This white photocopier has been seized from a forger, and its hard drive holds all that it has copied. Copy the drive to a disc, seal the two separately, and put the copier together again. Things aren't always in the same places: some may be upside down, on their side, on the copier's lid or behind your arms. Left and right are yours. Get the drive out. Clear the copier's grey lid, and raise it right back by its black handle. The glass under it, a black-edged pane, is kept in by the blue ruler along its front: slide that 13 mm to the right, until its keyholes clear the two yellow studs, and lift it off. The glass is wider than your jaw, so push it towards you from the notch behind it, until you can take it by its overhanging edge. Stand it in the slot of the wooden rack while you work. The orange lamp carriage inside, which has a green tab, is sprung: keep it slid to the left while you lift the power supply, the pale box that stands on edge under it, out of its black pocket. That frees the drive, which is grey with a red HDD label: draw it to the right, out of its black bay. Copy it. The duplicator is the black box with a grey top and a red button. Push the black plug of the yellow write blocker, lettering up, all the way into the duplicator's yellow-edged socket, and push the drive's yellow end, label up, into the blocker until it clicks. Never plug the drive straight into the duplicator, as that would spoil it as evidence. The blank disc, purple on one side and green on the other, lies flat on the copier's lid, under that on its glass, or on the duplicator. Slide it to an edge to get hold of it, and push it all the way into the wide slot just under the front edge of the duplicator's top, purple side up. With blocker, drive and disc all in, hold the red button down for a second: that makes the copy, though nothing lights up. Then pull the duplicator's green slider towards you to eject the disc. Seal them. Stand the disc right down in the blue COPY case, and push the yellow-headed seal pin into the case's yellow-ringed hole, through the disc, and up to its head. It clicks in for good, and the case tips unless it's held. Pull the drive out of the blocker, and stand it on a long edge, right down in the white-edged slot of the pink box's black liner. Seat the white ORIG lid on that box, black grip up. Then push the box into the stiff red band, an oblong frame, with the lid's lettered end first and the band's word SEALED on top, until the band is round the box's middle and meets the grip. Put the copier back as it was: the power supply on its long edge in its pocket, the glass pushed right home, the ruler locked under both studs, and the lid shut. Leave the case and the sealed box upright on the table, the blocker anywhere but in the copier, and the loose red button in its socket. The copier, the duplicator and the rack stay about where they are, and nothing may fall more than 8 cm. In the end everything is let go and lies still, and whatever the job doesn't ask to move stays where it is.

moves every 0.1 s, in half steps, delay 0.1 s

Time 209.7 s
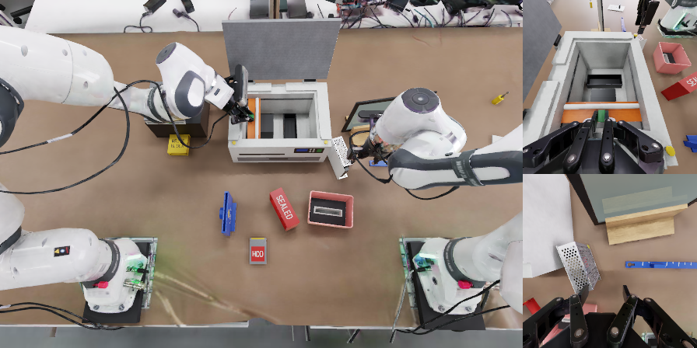C571 R581712335500600500600500497069e638566270 L488707376553585500499501400014e387584310

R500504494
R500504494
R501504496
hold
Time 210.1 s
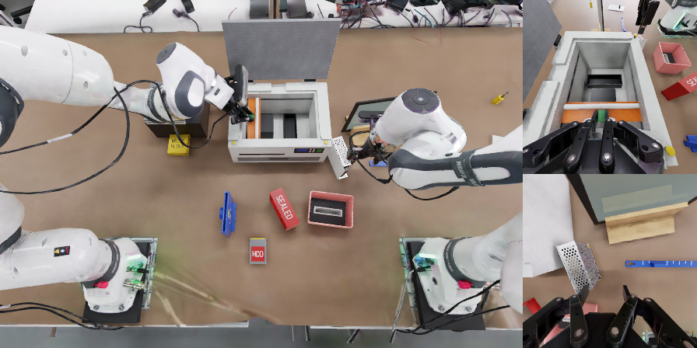C571 R581712335500600500600500497069e638566270 L488707376553585500499501400014e387584310

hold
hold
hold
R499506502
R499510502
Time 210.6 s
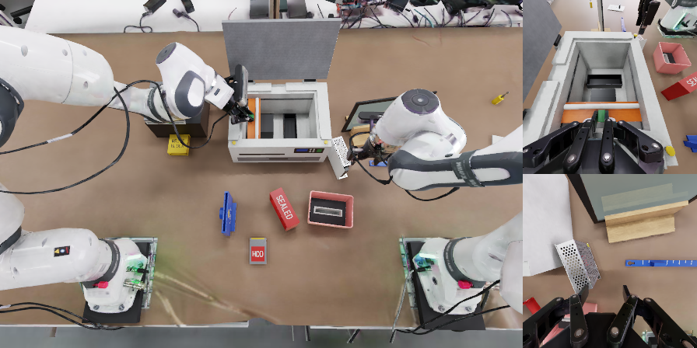C571 R581712334500600500600500497069e638566270 L488707376553585500499501400014e387584310

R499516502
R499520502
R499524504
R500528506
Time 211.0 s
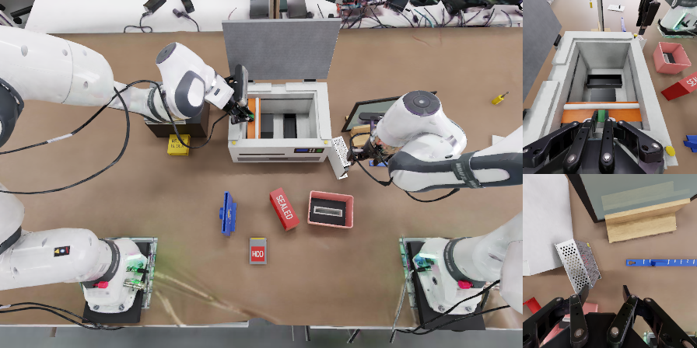C571 R581713334499600500600501496069e638566270 L488707376553585500499501400014e387584310

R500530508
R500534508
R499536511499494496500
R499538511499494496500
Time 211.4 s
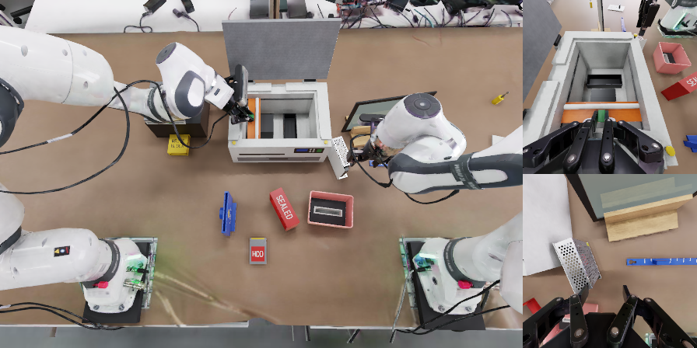C571 R581714333498600500600502495069e637566270 L488707376553585500499501400014e387584310

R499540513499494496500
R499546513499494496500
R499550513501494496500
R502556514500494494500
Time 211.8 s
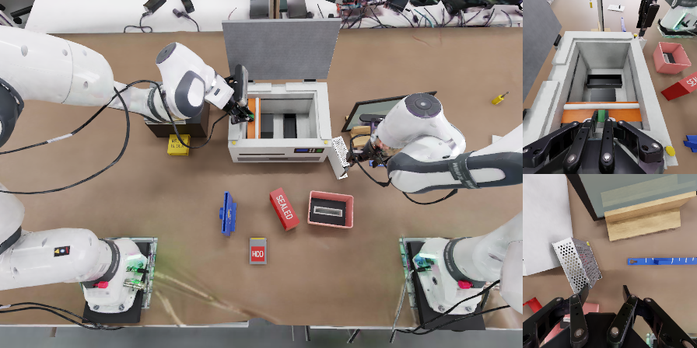C571 R580714333497600499600503495069e637566271 L488707376553585500499501400014e387584310

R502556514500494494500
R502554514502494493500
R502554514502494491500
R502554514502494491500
